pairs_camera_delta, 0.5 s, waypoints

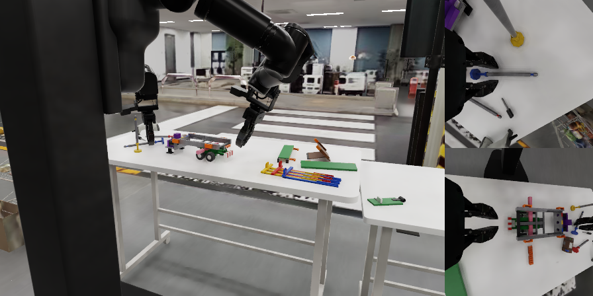R 76 -21 1284, -36 82 45, 50 -23 83, 20. L -353 -34 1565, -5 86 51, -35 -49 80, 33. Camera 412, 0 -96 -27

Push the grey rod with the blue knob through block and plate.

R: position x=+0 y=+0 z=+0 rotation rx=+0.0 ry=+0.5 rz=-0.3 grip=+1 | L: position x=-1 y=+0 z=+0 rotation rx=+0.4 ry=-0.3 rz=+0.3 grip=-33
